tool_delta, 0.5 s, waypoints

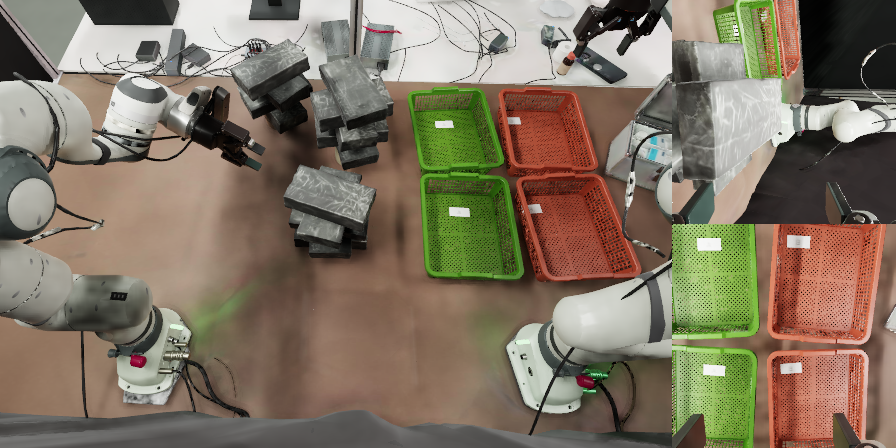R 567 589 702, 3 100 -6, 100 -3 4, 88. L -193 767 555, 88 32 -36, 29 -95 -12, 79. Camera 1095, -1 90 44, 100 1 0

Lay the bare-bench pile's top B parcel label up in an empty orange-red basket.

L506410594463502499501
